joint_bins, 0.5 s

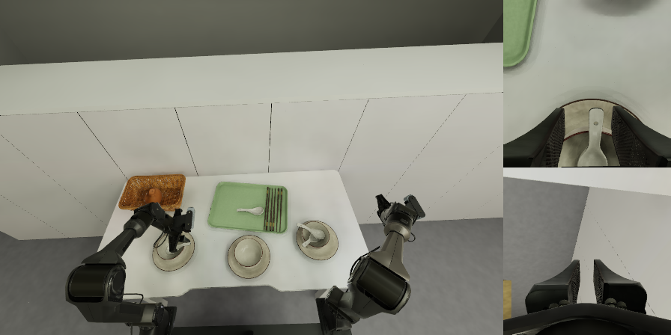R joints -41 79 -56 1 40 37, 262 -537 211, 38 -32 -87, 92 23 32, 14. L joints -2 86 -51 -21 56 97, 264 224 144, 5 -31 -95, -100 -2 -4, 35. Camera -115 -40 987, 65 0 -76, -4 -100 -3

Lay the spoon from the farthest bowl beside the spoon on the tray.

128 128 128 128 128 128 34 131 131 138 126 117 137 93
